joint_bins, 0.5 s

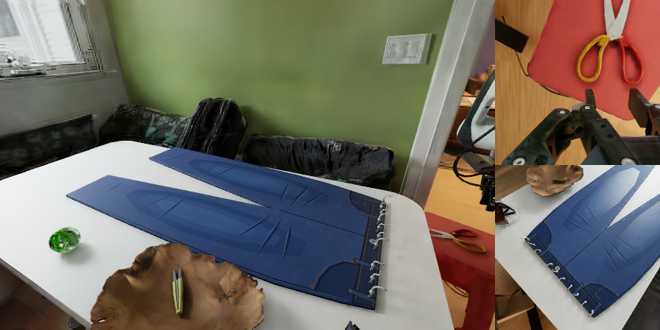R joints -37 54 -22 -108 42 152 59, 266 -524 -53, -2 1 -100, 50 -86 -2, 40. Camera 240 560 452, 71 -56 -43, -62 -78 -3

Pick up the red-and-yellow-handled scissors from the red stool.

128 129 128 129 130 128 127 117
